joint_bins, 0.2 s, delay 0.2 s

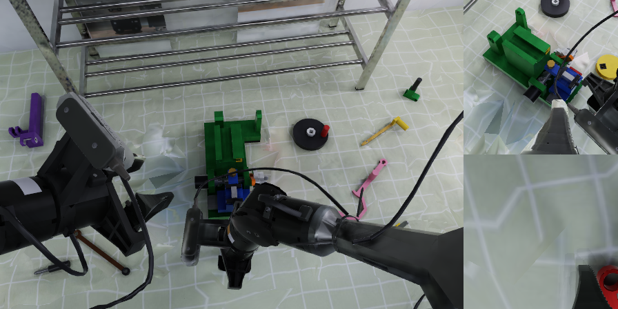R joints 51 116 -78 8 47 -31, 242 43 26, 4 17 -98, 98 -21 0, 34. L joints -7 67 -68 -40 63 56, 275 131 298, 41 -61 -68, -84 -55 -2, 56. Camera 92 59 676, 47 -7 -88, -14 -99 0

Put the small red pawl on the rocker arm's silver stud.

128 129 129 128 126 128 84 128 128 128 128 128 128 144
